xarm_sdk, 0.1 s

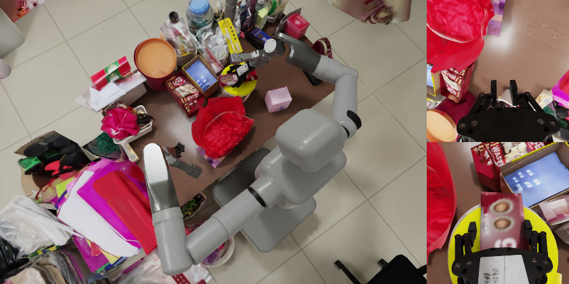R 496 -128 192, 29 65 -71, 92 -40 1, 69. L 329 289 290, 10 -32 -94, -28 90 -34, 19. Camera 8 364 1467, 22 -17 -96, -62 -78 0
right.set_servo_cartesian([495.5, -127.7, 192.4, 179.6, -45.0, 66.6])
right.set_gripper_position(842)
left.set_servo_cartesian([328.9, 289.0, 289.6, -160.3, 0.1, -162.7])
left.set_gripper_position(231)

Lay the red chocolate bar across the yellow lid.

right.set_servo_cartesian([495.8, -129.9, 215.3, 179.6, -44.9, 66.5])
right.set_gripper_position(850)
left.set_servo_cartesian([328.8, 288.8, 289.5, -160.4, 0.1, -162.8])
left.set_gripper_position(227)
